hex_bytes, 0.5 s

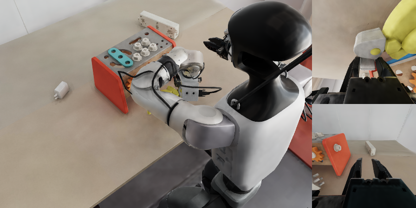R 183 660 804, -71 15 69, 70 1 72, 24. L 88 724 659, -8 94 32, -100 -8 -3, 33. Camera 780, 0 78 62, 100 0 0

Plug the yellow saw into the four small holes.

800800800800800800B7A7827FF68196F94D416C6D
